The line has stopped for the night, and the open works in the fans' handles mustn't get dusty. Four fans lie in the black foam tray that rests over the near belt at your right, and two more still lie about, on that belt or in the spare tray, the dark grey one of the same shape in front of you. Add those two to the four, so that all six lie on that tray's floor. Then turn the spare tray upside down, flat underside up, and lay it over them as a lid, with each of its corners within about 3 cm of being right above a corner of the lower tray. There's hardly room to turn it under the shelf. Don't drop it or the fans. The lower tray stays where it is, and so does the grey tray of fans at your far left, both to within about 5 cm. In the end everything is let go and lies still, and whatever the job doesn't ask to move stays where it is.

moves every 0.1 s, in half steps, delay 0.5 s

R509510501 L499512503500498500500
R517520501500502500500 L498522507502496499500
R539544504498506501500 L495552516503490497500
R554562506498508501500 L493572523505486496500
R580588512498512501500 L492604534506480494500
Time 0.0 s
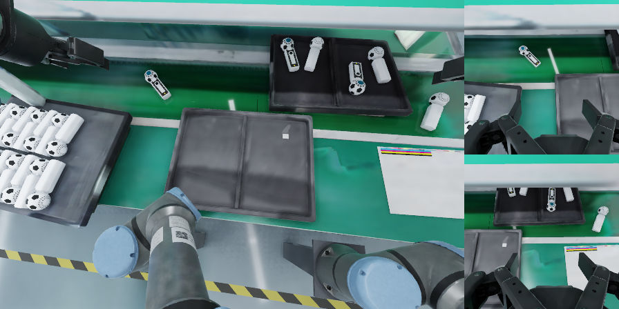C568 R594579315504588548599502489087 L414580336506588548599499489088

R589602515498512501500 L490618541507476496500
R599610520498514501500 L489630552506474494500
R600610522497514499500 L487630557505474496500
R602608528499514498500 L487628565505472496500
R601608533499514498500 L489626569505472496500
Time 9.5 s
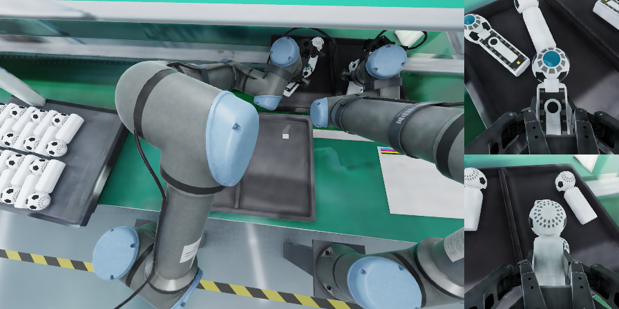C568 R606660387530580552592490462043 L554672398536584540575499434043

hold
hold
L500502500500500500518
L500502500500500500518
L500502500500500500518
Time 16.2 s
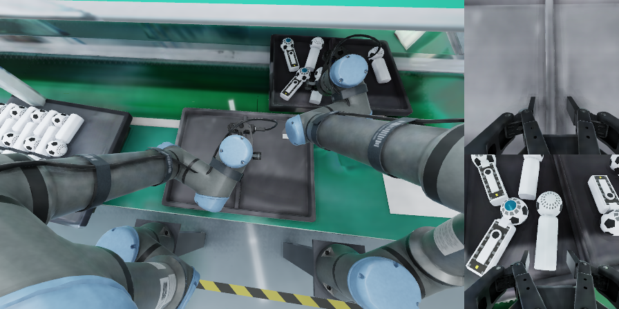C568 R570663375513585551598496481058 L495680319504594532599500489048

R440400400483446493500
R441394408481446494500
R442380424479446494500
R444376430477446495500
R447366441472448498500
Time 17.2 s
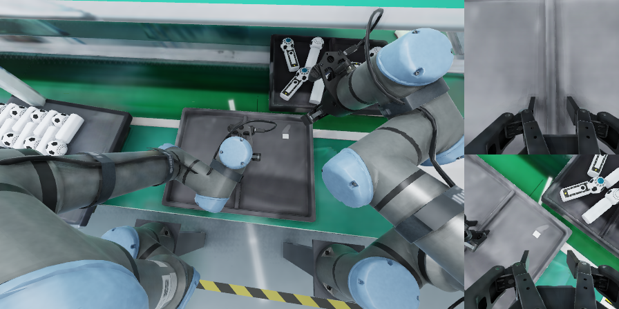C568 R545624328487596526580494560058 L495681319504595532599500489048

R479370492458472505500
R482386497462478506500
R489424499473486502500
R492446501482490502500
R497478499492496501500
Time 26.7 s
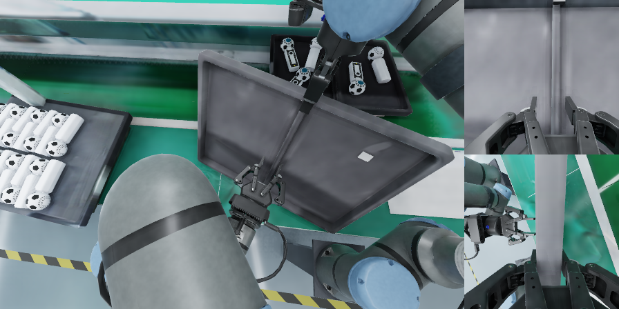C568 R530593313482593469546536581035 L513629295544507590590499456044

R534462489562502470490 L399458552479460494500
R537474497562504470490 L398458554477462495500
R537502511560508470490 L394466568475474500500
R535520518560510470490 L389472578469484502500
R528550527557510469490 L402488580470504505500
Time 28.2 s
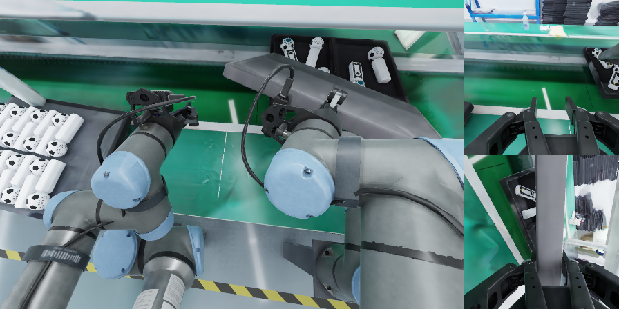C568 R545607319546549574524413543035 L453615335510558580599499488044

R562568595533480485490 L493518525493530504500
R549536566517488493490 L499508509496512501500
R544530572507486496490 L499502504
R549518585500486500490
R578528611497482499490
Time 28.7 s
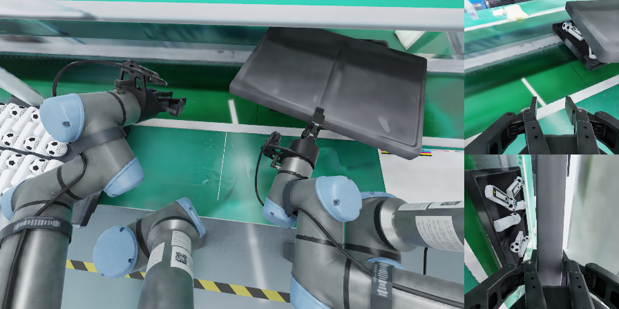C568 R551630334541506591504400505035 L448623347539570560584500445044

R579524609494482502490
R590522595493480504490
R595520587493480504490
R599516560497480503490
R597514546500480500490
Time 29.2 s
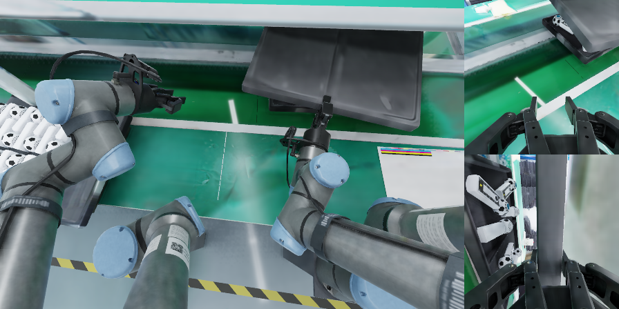C568 R565637354530498595499400498035 L448624348542571556581499441044

R574510520504484499490
R552506511503488497490
R520500502504494499490
R509500501
R497498503
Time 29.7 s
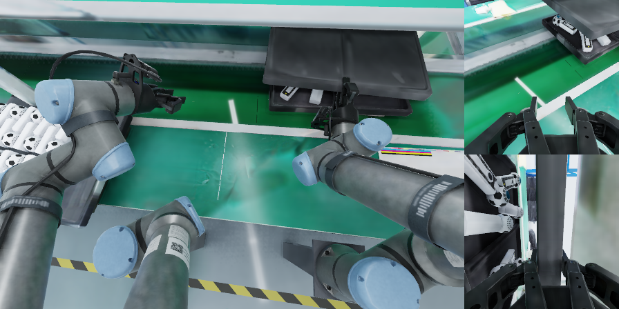C568 R586642371515502599501400502035 L448624348542571557581499441044

hold
hold
hold
hold
R500512500
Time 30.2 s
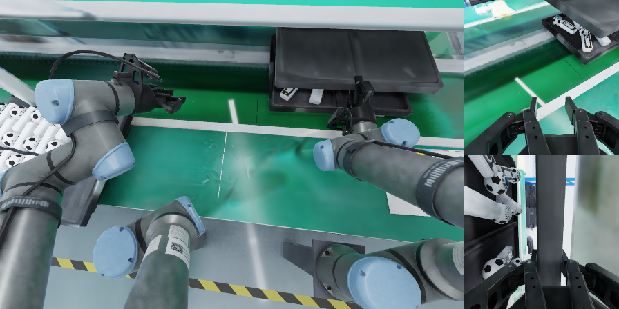C568 R593642372510500600500400500035 L448624348542571557581499441044

R500524500497500499490
R497550499
R497566499496500499490
R495578497
R497574497496500501490
R495558497
R497544499
R498528501
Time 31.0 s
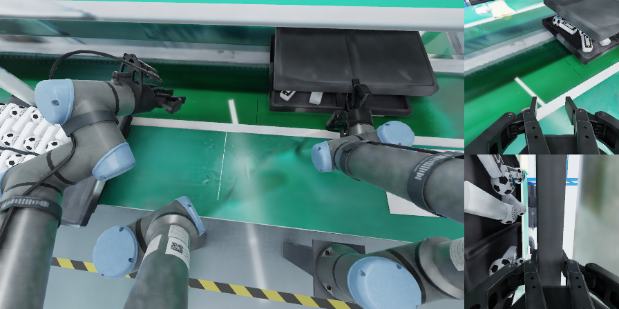C568 R592650372510501600500400501035 L448624348542571557581499441044

R500522500
R500516500
R500514500
R500508500
R502506499
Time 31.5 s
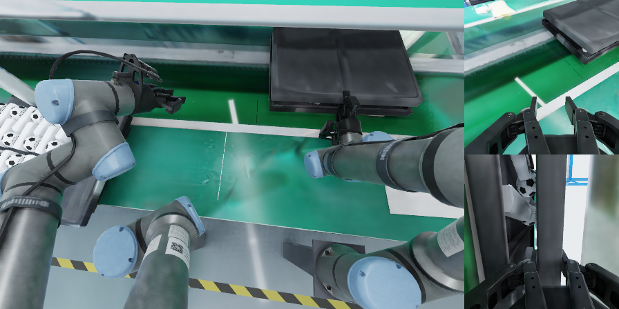C568 R592662372510503599500400503035 L448624348542571557581499441044

hold
hold
hold
hold
R500500500498500501514
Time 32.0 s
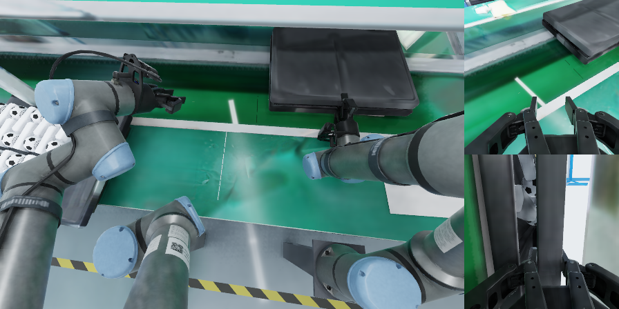C568 R592665372510503600500400503035 L448624348542571557581499441044

R500500500498500501509
R500498500498500501509
hold
hold
hold
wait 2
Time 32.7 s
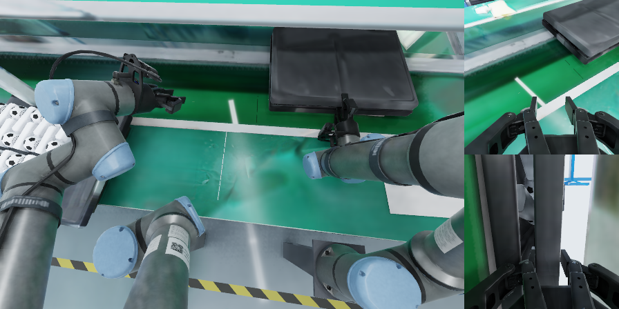C568 R592665372510504599500400504044 L448624348542571557581499441044

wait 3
R499500490
R498500480
R496502461
R495502451
R498490442496500499500
R501476439492500501500
R509454444482500502500
R512442452476500504500
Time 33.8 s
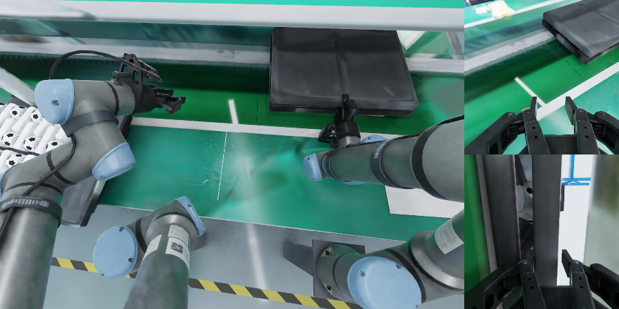C568 R592665369509504599500400504043 L448624348542571557581499441044

R516432459473500502500
R514436460473500502500
R511452469480500502500
R506466479486500502500
R503488491
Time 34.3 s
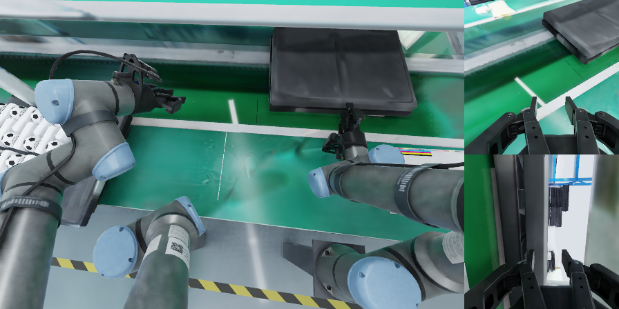C568 R592658356509514599501401514043 L448624348542571557581499441044

R501496497
hold
hold
hold
hold
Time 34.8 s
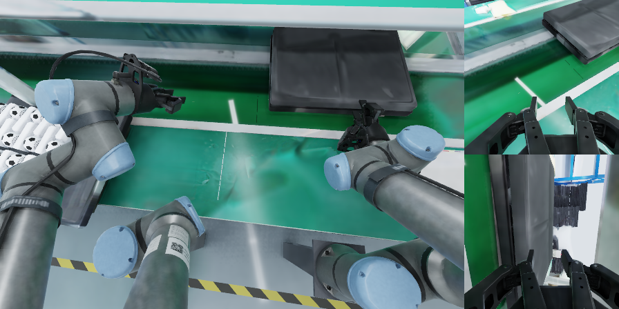C568 R594648350509528596503404528043 L448624348542571557581499441044

hold
hold
hold
hold
hold
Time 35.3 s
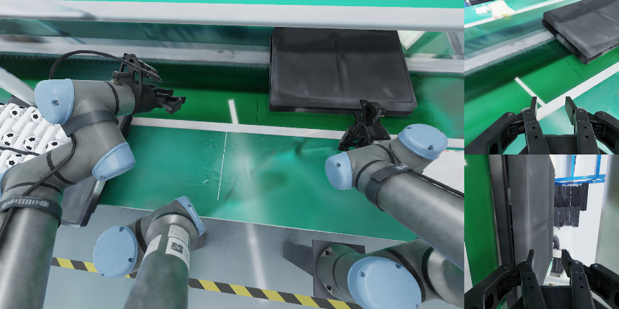C568 R595648350509528596503404528043 L448624348542571557581499441044

hold
hold
hold
hold
hold
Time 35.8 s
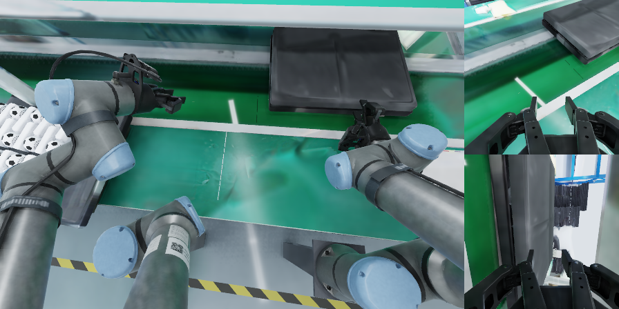C568 R595648350509528596503404528043 L448624348542571557581499441044

done
